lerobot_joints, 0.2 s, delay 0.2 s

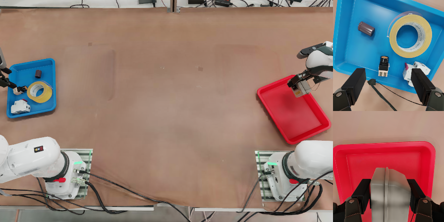R joints -11 -10 -3 -154 3 145 -36, 397 -608 125, 2 5 -100, 35 -94 -4, 55. L joints 19 5 18 -135 -8 140 103, 415 822 141, 5 -4 -100, -87 -49 -2, 77. Camera -51 21 1033, 31 2 -95, 0 -100 -2
{"right_j1.pos": -10.7, "right_j2.pos": -9.8, "right_j3.pos": -2.6, "right_j4.pos": -154.3, "right_j5.pos": 3.1, "right_j6.pos": 145.0, "right_j7.pos": -35.7, "right_grip.pos": 67, "left_j1.pos": 19.5, "left_j2.pos": 5.1, "left_j3.pos": 17.9, "left_j4.pos": -135.1, "left_j5.pos": -7.9, "left_j6.pos": 139.7, "left_j7.pos": 103.3, "left_grip.pos": 93}

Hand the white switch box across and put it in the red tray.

{"right_j1.pos": -12.8, "right_j2.pos": -7.4, "right_j3.pos": -3.3, "right_j4.pos": -154.1, "right_j5.pos": -2.5, "right_j6.pos": 147.2, "right_j7.pos": -36.4, "right_grip.pos": 18, "left_j1.pos": 20.3, "left_j2.pos": 10.7, "left_j3.pos": 18.1, "left_j4.pos": -131.5, "left_j5.pos": -5.1, "left_j6.pos": 141.4, "left_j7.pos": 108.0, "left_grip.pos": 93}
